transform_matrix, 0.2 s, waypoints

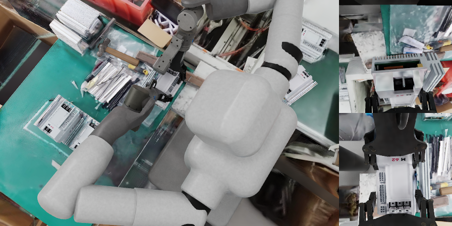R 284 -120 336, -1 48 -88, 100 3 0, 71. L 283 -59 312, 0 -45 -89, 100 3 -1, 67. Camera 71 205 1414, 13 -19 -97, -84 -55 0
right matrix: -0.028 1.000 -0.013 0.284 0.877 0.031 0.479 -0.120 0.479 0.002 -0.878 0.336; gripper: 0.071
left matrix: -0.028 1.000 0.004 0.283 0.894 0.027 -0.448 -0.059 -0.448 -0.009 -0.894 0.312; gripper: 0.067

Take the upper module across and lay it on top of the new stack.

right matrix: -0.027 1.000 -0.012 0.284 0.879 0.030 0.477 -0.121 0.477 0.002 -0.879 0.329; gripper: 0.072
left matrix: -0.029 1.000 0.005 0.283 0.894 0.028 -0.447 -0.059 -0.447 -0.009 -0.894 0.312; gripper: 0.026
